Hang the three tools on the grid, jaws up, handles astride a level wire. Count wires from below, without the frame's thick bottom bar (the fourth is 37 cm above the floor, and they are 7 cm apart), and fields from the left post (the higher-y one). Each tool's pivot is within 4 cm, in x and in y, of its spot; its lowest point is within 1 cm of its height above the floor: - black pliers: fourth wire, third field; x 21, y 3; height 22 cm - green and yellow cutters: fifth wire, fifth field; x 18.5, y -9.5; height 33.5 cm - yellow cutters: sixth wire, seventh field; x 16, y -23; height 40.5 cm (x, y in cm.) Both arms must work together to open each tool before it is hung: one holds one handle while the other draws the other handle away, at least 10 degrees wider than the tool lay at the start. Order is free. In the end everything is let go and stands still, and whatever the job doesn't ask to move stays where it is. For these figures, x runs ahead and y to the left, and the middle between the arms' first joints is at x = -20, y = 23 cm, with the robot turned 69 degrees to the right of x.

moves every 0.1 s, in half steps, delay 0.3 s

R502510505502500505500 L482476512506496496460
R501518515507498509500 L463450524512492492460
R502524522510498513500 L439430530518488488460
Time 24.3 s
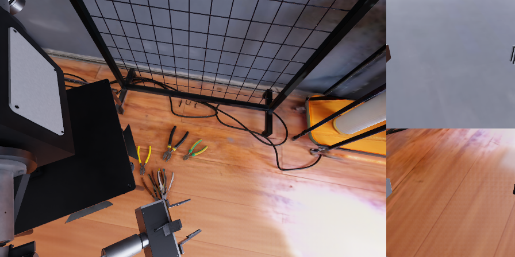C568 R504666241573562528536500407092e393645184 L412588441586537536465593488093e305602448

R503530527513498516500 L422420534521486485473
R503532531514496518500 L404422531527482485486
R500530532514496520500 L393430527533480487495
R499528536515496523500 L382438523540472490500
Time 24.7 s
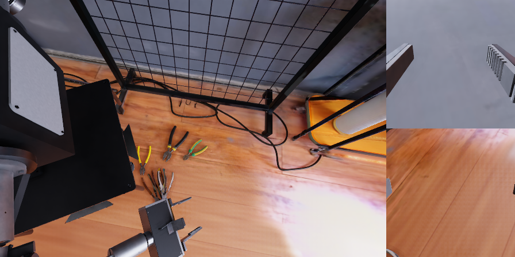C568 R504671243568566531536507407092e397648185 L403577445585528544471596497052e303605445

R497526540517494524500 L377448519546466492500
R493522540517494524500 L371462512546458497500
R489518539516494525500 L367470506548454499500
R486514535513494527500 L370480492545450500500
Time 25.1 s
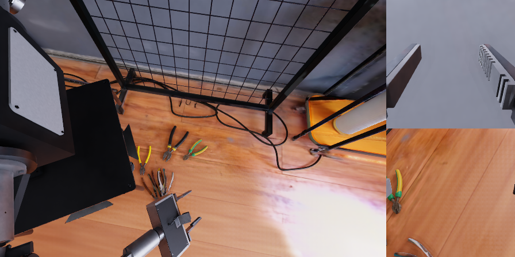C568 R504678250555573541536523410092e407652187 L380562451578506563476595520045e301613438

R484512535513492527500 L370486482539448498500
R484510535513492527500 L371492467539446500500
R483506532511494526500 L378498455537444499500
R483502528511494521500 L397502449532450500500
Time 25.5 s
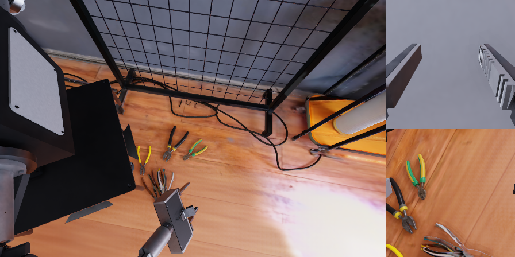C568 R502682258538577551534540415092e417656191 L352556451552480583464583542044e303622432

R484500524510492519500 L413506449528454500500
R488498519507494516500 L436508456520464499500
R490498515506496513500 L450510463514470497500
R495500509502498505500 L473506481507484498500
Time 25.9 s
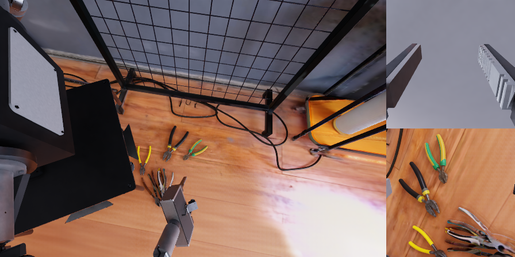C568 R499684263523578558530551420092e425657194 L331555443522459589447571546044e305629427

R499500504 L491504495
hold
hold
hold
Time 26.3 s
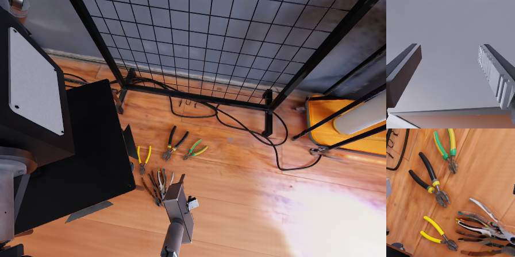C568 R497684266514577562528557423092e430658195 L320557435503449586438567542044e308632426

hold
R491514518498494506460 L479506477507486498500
R481528533496486509460 L458510454516472498500
R473538547493480512460 L445522431519458496500
R469544552492476514465 L442532417519450495500
R463548556490472515478 L444544406518444492500
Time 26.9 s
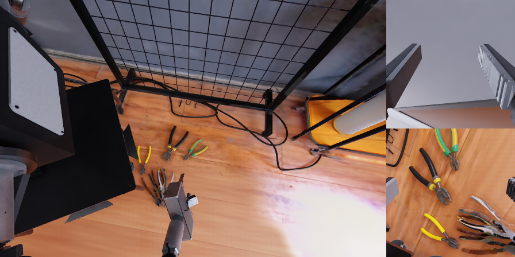C568 R495686268509578562529557423075e432658197 L317558432497446584435565539044e309634425

R462548554488472515491 L448552401514442491500
R462546554487472512500 L459560396511440489500
R462544554487474512500 L470564396509440488500
R461542551487474510500 L480570396503440486500
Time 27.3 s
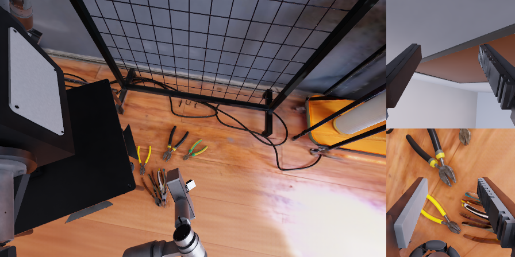C568 R488696279489582556536556425037e440659205 L305565414465436568425563521044e314640422

R460540547486474509500 L489574397499442485500
R459540544484474509500 L501578397495442481500
R462538543486474508500 L510578403492444477500
R460538542485474505500 L521580403488446476500
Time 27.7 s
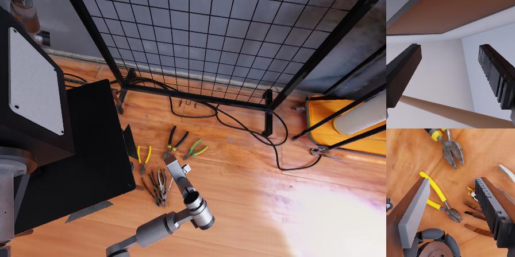C568 R479705290472586544546552428035e448658216 L299579392434438542428569489044e321646417

R460536542483474504500 L528580406487448473500
R460534538484474502500 L541580411486452471500
R460534536484474502500 L550580414486454469500
R460534536485474501500 L559580420484456468500
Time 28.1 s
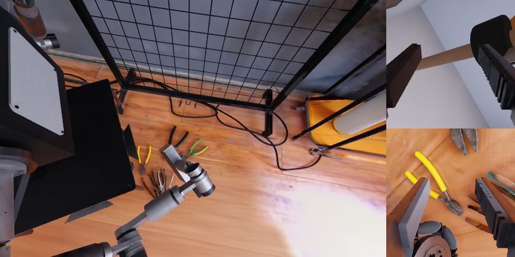C568 R470714299460588526557546432035e453656229 L302596370413453513452577458044e329652411

R460532536484476498500 L568578425485460466500
R454534529484476496500 L575578433488464465500
R451536526487476495500 L576576442490468466500
R453534522489478496500 L574568454491472467500
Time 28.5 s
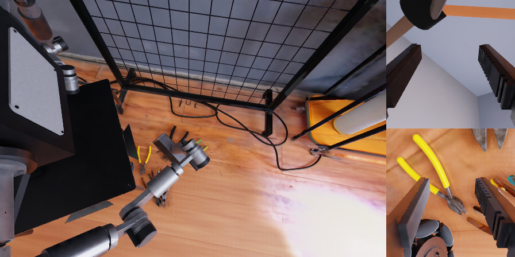C568 R461722306456589507569539438035e456652244 L313613352404474486488578438044e339656406

R456528519490482494500 L567558466494478472500
R465524512491484495500 L557546475496484477500
R472518511495486496500 L546536481496488481500
R488510504497494497500 L525518490497494490500
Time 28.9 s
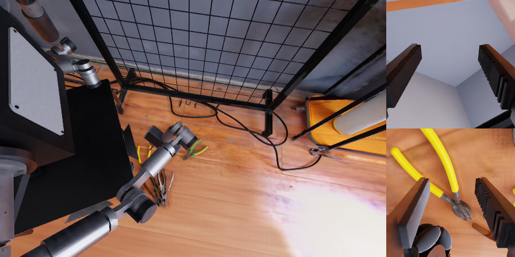C568 R451729311459591491579531447035e453648256 L328628341406496465522571433044e349659404

R495502502 L508504497
hold
hold
hold
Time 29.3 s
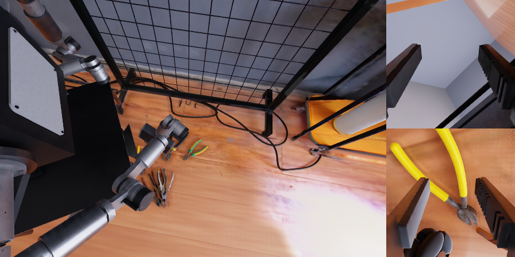C568 R447732313462591485584527452035e450645262 L336635338409505459534566433044e355660403

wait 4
R499508497498500499494
R498516495498500499494
R497526490496500499500
R494532487
R491532490498500499500
R488530491
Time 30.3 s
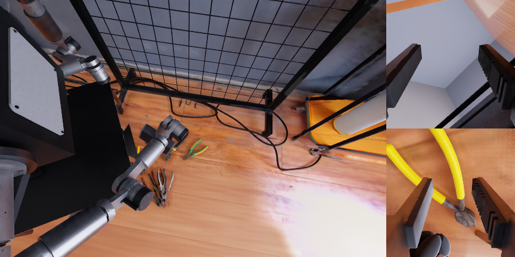C568 R447735312463591484584525451030e450645262 L336635338409505459534567433044e355660403

R490524494
R493518495
R494512498
R496508499
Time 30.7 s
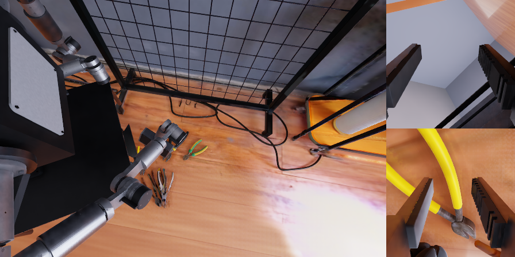C568 R445741310463591483584524451029e449645263 L336635338409505459534567433044e355660403

R498504499
hold
hold
hold
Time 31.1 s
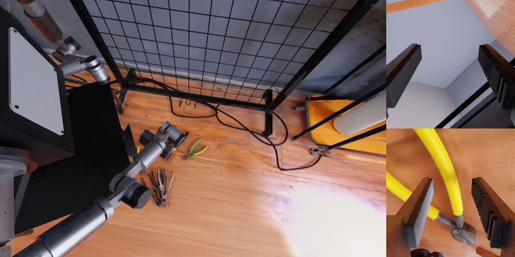C568 R444744309463591483584524451029e448645263 L336635338409505459534567433044e355660403

R497502501499500497489
R496504500499500497490
R496502499500500500495
R499504497
R498506499
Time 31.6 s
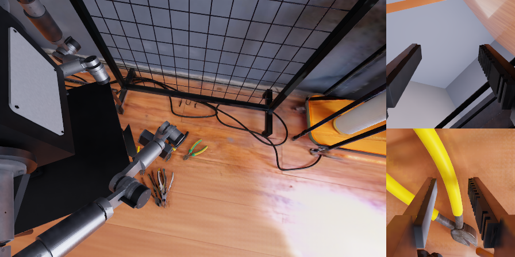C568 R444744309464592482584523451022e448646263 L336635338409505459534567433044e355660403

R498506499
R496506499
R496506499
R498506499
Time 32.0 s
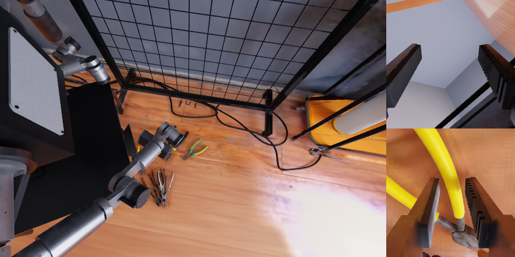C568 R443745309464592482584523451020e447646263 L336635338409505459534567433044e355660403

R500500500
R500500500
R500500500
R501498498
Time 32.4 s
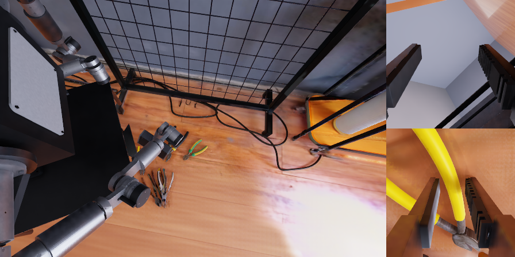C568 R443746309464592482584523451020e447645263 L336635338409505459534567433044e355660403

R501496498
hold
hold
hold
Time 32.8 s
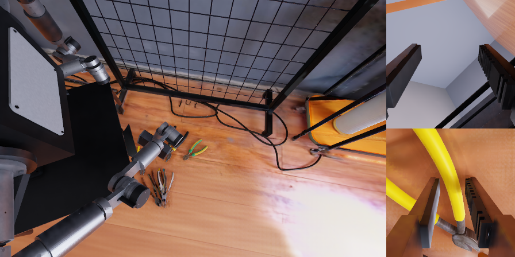C568 R443746308464592482584523451020e447646263 L336635338409505459534567433044e355660403

hold
R500502500500500500481
R500504500500500500481
R500502500500500500489
R500502500500500500491
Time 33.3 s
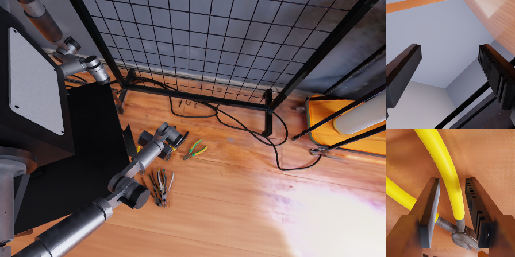C568 R443746308464592482584524451016e447646263 L336635338409505459534567433044e355660403

R500502500500500500491
R500500500500500500491
hold
hold
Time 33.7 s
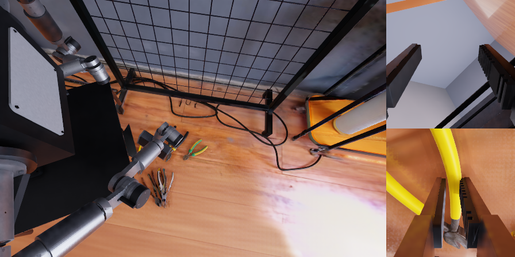C568 R442746308464591482584524451011e447646263 L336635338409505459534567433044e355660403

R510492506501500498491
R524482509501500496491
R535472514502500494491
R541464516503500493491
R547458518505502493491 L523520490502492488500
R549458517506504496491 L548540480504484478500
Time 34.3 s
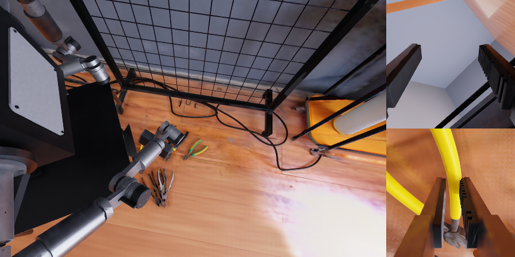C568 R446744309466592483585522452011e448645263 L336635338409505459534567433044e355660403

R544462515505504498491 L575554473503476469500
R538466513506506500491 L593560470504472463500
R529474509507506503491 L606556464505470459500
R523480507507506503491 L614550461503470458500
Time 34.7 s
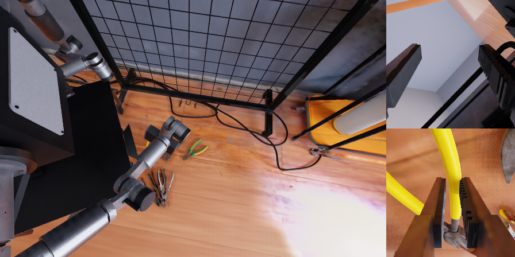C568 R455735313470594486585520451011e452645261 L343640335414515452546563438044e359659404

R519480505507506505491 L618538456500470457500
R518480505506506507491 L619528452497470458500e529500481
R518482505507504505491 L620518450496470462500e523502475
R518482505507504505491 L623512449496470462500
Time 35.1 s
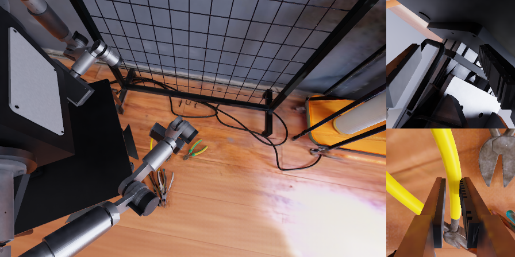C568 R461730315467594493582524448011e456644260 L366652327435539435575546452044e367659406

R514482503506506507491 L621506455494472459500
R513480505508506507491 L624498458494472459500
R514480503508506507491 L626494463496472460500
R514480503507508509491 L626492467497474458500
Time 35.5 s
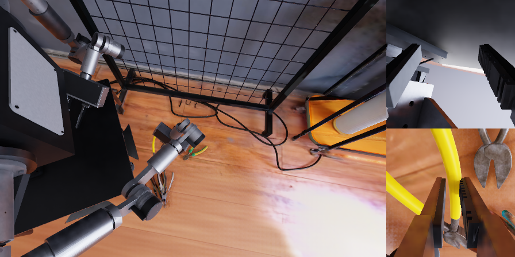C568 R465726316463593499579530446011e459644258 L392656316465553423594519470044e373659402

R516476504511508511491 L627490476501474453500
R516472504513510511491 L631488484502476449500
R520464504514512514491 L625498499511482444500
R524458505517514517491 L618510511519486441500
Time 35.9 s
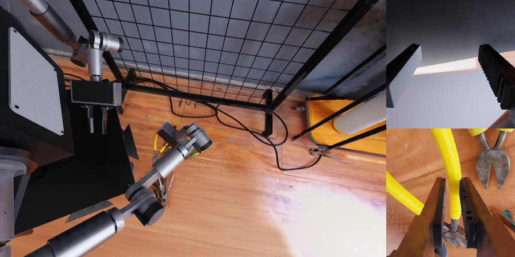C568 R468722317458590507574539445011e461644255 L420655308500556417599487490044e377658399

R524458505517514517491 L601524526527494442500
R523456502517514517491 L592538540535496443500
R525454503516512515491 L581548546540498447500
R525454501516512515491 L569552548544502448500
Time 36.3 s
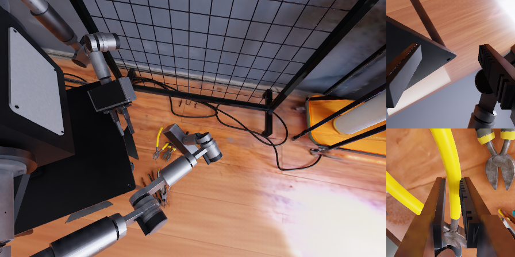C568 R472714319449583521563553444011e465644251 L446655309534557425584446498044e378658399

R523450500518514515491 L554556549547506452500
R524448499516514515491 L543562549546508453500
R522454500515510512491 L525556542539510459500
R522456500513508511491 L510548534535510464500
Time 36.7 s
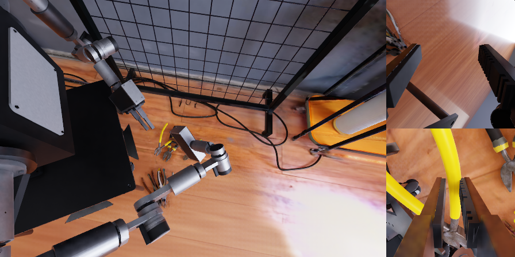C568 R477704319443574536551566446011e469643247 L462665318557558442557421476044e376657406

R518462498511508511491 L501542526531510471500
R513472499508506507491 L495532518523510479500
R507484498505504504491 L496518509513506490500
R503496499 L497506501
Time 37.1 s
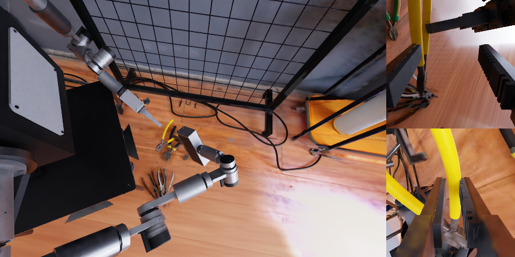C568 R482694319440564548541576450011e471643244 L467676327571554455530419449044e370656414

hold
hold
hold
hold
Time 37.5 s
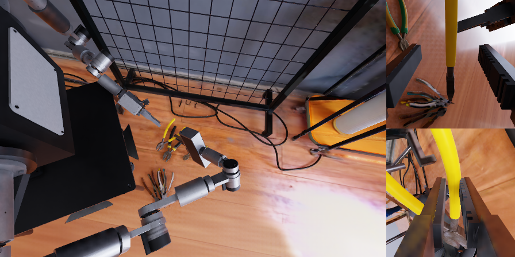C568 R483691319439561551537579451011e472643243 L467679329573553456522422442044e367656416

L508506497
L514510491
L520516486
L526520482
L529520481
L529520481
L523516485
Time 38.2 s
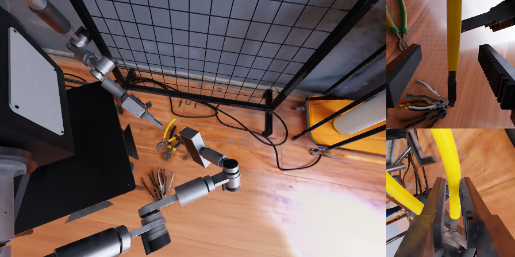C568 R483691319439561551537579451011e472643243 L470683327572554457523422442044e369656414

L517510489
L509506493
L507504494
L505502498498500499460
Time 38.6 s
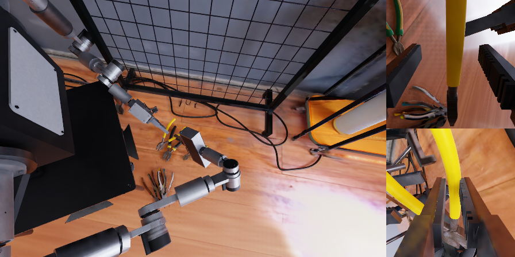C568 R483691319439561551537579451011e472643243 L475687323572554457523422442044e373657410

L502500501500500500460
L500500500500500500467
L500500500500500500480
L500502500500500500489
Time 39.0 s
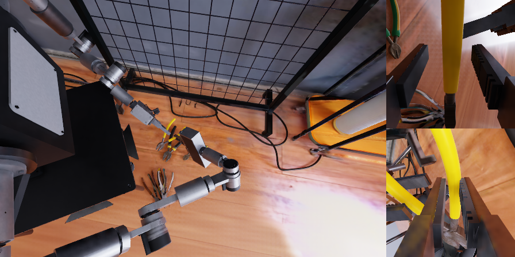C568 R483691319439561551537579451011e472643243 L476687322573553456522422442027e374657409

L500500500500500500489
L500500500500500500489
R501502496498506506491
R503506493496512509491
R506510490494520515491
R505512487492526521491
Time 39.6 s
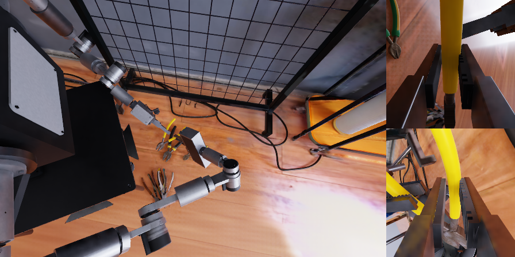C568 R483691319439560551536579450011e471643242 L477687322573553456522421442012e374657409

R506512485492528521491
R504512484493526519491
R501510487495518513491
R500506494496512509491
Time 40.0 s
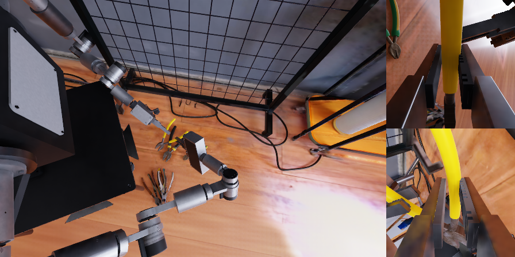C568 R484694316441556558518580442011e469646239 L477687322573553456522422442012e374657409

R501504498499506504491
hold
hold
hold
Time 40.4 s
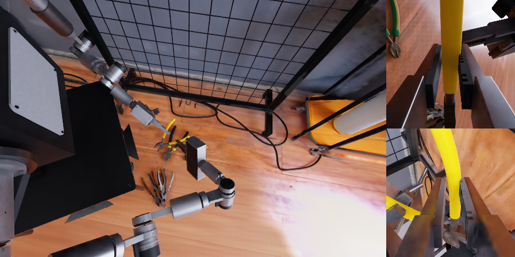C568 R484695314443553563504578438011e466649236 L476687322573553456522422442012e374657409

R500500500500500500533
R500500500500500500533
R501500498500500500525
R500500500500500500512
hold
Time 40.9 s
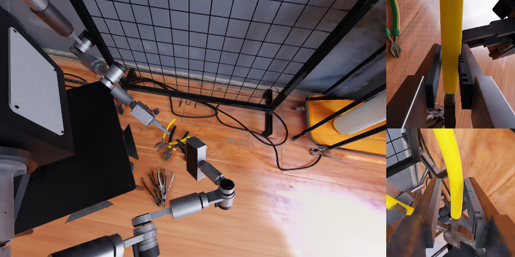C568 R484695314443552564503578438024e466649236 L476688322572553456523422442012e374657409

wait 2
R505494491
R512488485
R519484479
R523480475
